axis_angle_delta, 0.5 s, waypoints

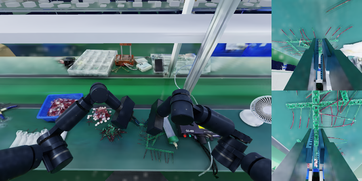R 440 -50 64, 9 36 -93, -97 25 0, 8. L 452 -5 56, -16 -60 -78, 97 -26 0, 7. Base. Head 0 46. Camera 151 2 651, 69 1 -72, 1 -100 -1

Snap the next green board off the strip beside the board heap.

right position: 0.1 0.2 0.0; rotation: -0.08 0.27 -0.96 7.6; gripper: 0.0
left position: 0.1 0.8 -0.7; rotation: -0.96 0.29 0.04 19.5; gripper: 0.0
base: 0.0 0.0 0.0
